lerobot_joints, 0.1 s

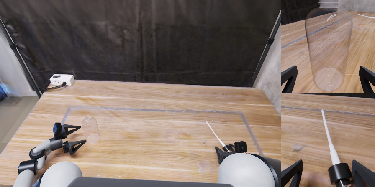R joints -34 60 -90 -64 83 -58 -13, 433 -376 28, 93 27 -25, 27 -96 0, 70. L joints 16 44 15 -88 39 -17 -76, 436 313 72, 54 -84 -9, -84 -54 0, 89. Camera -59 14 795, 75 3 -67, 5 -100 2
{"right_j1.pos": -34.1, "right_j2.pos": 59.7, "right_j3.pos": -90.0, "right_j4.pos": -64.3, "right_j5.pos": 83.1, "right_j6.pos": -57.5, "right_j7.pos": -12.6, "right_grip.pos": 78, "left_j1.pos": 16.0, "left_j2.pos": 44.2, "left_j3.pos": 15.4, "left_j4.pos": -88.1, "left_j5.pos": 39.3, "left_j6.pos": -17.3, "left_j7.pos": -75.8, "left_grip.pos": 99}

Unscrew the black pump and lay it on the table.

{"right_j1.pos": -34.7, "right_j2.pos": 60.7, "right_j3.pos": -90.7, "right_j4.pos": -65.5, "right_j5.pos": 83.1, "right_j6.pos": -57.7, "right_j7.pos": -11.8, "right_grip.pos": 85, "left_j1.pos": 20.0, "left_j2.pos": 48.3, "left_j3.pos": 20.7, "left_j4.pos": -90.0, "left_j5.pos": 43.7, "left_j6.pos": -16.3, "left_j7.pos": -78.9, "left_grip.pos": 100}
